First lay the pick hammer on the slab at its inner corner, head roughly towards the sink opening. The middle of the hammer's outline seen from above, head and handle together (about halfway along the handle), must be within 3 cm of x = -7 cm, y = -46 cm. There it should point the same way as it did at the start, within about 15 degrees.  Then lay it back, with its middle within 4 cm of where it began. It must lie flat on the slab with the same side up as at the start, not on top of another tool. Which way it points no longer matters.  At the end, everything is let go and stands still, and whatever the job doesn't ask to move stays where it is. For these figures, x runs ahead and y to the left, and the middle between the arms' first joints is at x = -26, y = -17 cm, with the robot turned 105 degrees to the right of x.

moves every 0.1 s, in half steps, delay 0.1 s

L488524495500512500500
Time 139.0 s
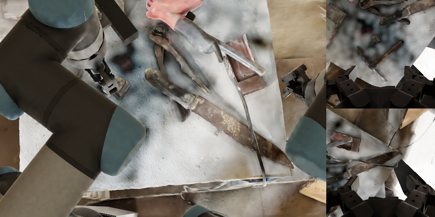C577 R563700294498600499558501419085 L465697315499600502559502419085

L476550489500522500500
L459590482498540500491
L451610478498548500491
L445630475498556500484
L445636473500558500492
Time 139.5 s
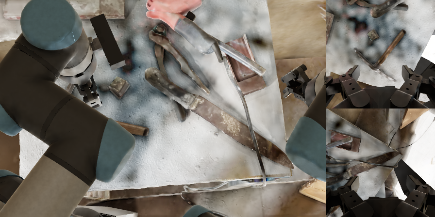C577 R563700294498600499558501419085 L457716311500600501532501405076

L447644473498560500486
L451646476498560500493
L463632482498554500489
L471616485498548502495
L484584491498534502493
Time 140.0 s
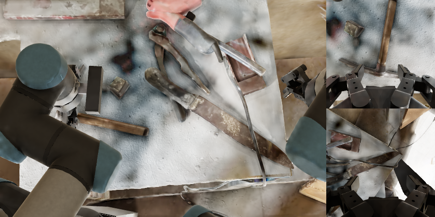C577 R563700294498600499558501419085 L448746307500600501488501401058

L490564494498524502500
L496532496498510500500
L496516494
L496504496
L496504496
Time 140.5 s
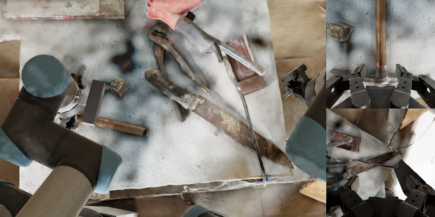C577 R563700294498600499558501419085 L447754306500600500478500403055

L498504496
hold
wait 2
L500528500
L502556500
L502568500
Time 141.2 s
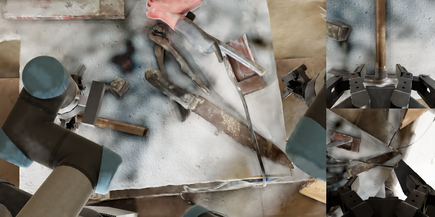C577 R563700294498600499558501419085 L446759306500600500478500402055

L502560500
L500542500
L500530500
L500516500
L500512500
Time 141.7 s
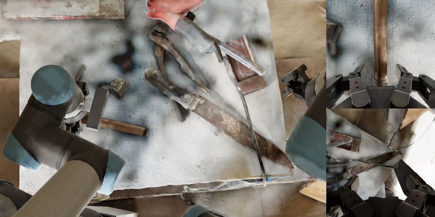C577 R563700294498600499558501419085 L447768306500600500478500402055

L500504500500500500460
L500500500500500500460
L500496500500500500460
L502496502500500500460
L502496502502500500474
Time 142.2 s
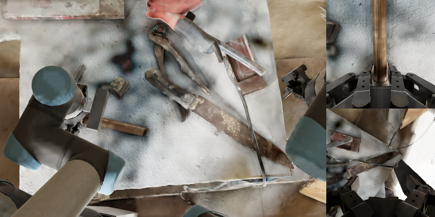C577 R563700294498600499558501419085 L446769306500600500478500402024

L502496502502500500476
L502498502502500500476
L502498502500500500476
L502498504
hold
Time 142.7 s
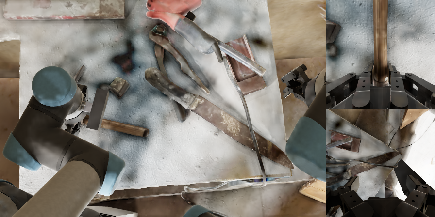C577 R563700294498600499558501419085 L447768306500600500478500402024

hold
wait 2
L496478498
L494456494
L471436469
L449434446
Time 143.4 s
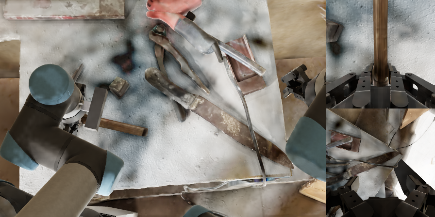C577 R563700294498600499558501419085 L445762304500600500478500402024

L435478435
L439524437
L460554456
L479546475
L494528494
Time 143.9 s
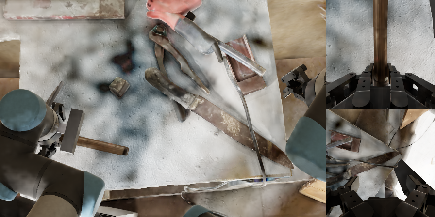C577 R563700294498600499558501419085 L434764293500600500478500402023

L496512496
hold
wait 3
L498510498
L498518498
L498520500
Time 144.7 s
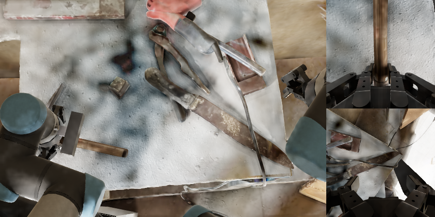C577 R563700294498600499558501419085 L434767292500600500478500402023

L500514500
L500506500
hold
hold
hold
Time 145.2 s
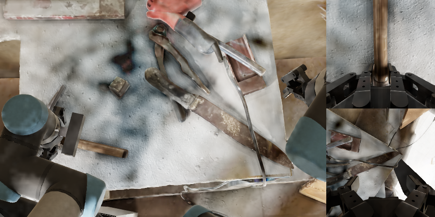C577 R563700294498600499558501419085 L434768292500600500478500402023

L500500500500500500532
L500500500500500500532
L500496500500500500532
L500490500500500500525
L500470500500500500513
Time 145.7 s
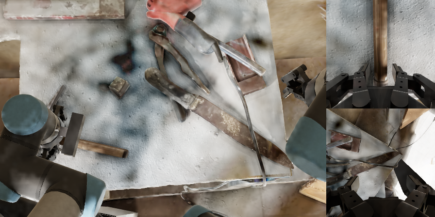C577 R563700294498600499558501419085 L434768292500600500478500402054

L500452500
L500438500
L500436500
L500460500
L500482500
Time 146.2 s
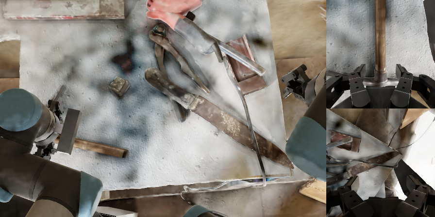C577 R563700294498600499558501419085 L434756292500600500478500402056

hold
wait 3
L502522500
L504544500
L502556500
L502554500
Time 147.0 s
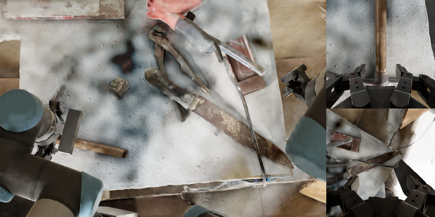C577 R563700294498600499558501419085 L434762293500600500478500402056

L500542498
L500532498
L500518498
L500514498
L500506498500502500460
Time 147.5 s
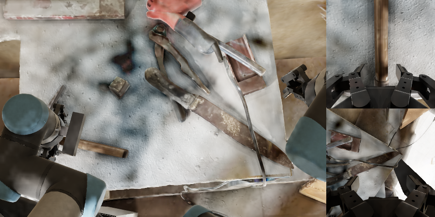C577 R563700294498600499558501419085 L434768293500600500478500402056

L500502498500502500460
L500498498500502500460
L500498498500500500460
L500498498500500500474
L500498498500500500477
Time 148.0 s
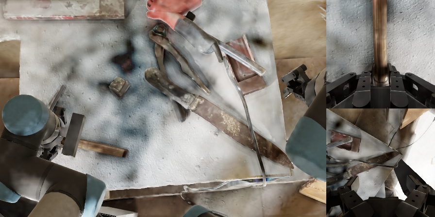C577 R563700294498600499558501419085 L434768293500600501477501403023

L500500500500500500477
L500500500500500500477
hold
hold
hold
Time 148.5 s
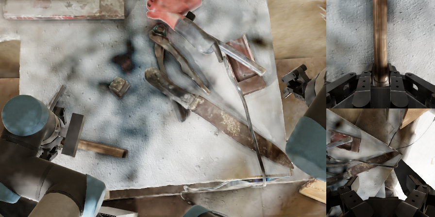C577 R563700294498600499558501419085 L434768292500600501477500403023

hold
L504478504
L508458506
L530438533
L549434554
L561476569
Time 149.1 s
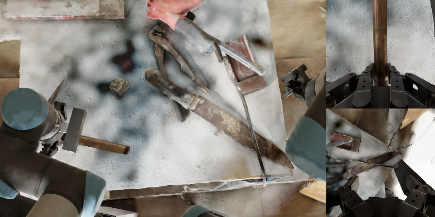C577 R563700294498600499558501419085 L439759297500600500477500403023

L557522563
L538552542
L523546523
L508526506
L504512502
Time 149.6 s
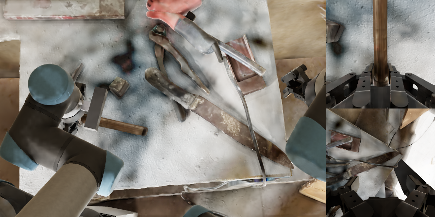C577 R563700294498600499558501419085 L447766306500600500477500403023

hold
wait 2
L500508500
L500516500
L500518500
L500512500
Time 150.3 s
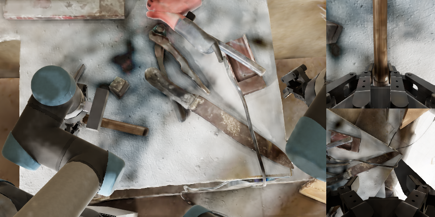C577 R563700294498600499558501419085 L447768306500600501477501403023

L500506500
hold
hold
hold
L498500498498500500532
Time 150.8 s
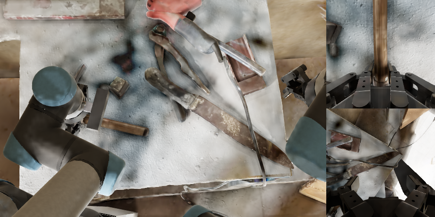C577 R563700294498600499558501419085 L447768306500600501477501403023

L498500500498500500532
L500496498500500500532
L500492500500500500525
L500462500500500500513
L498436500
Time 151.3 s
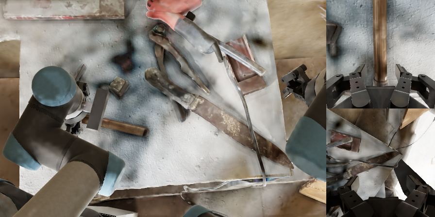C577 R563700294498600499558501419085 L447767306500600500477500403055

L500406500
L500396500
L500404502
L500418502
L500454500
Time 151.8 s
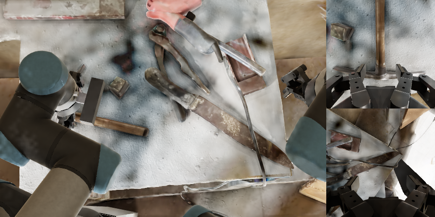C577 R563700294498600499558501419085 L447746306500600500477500403055

L500478500
hold
hold
hold
hold
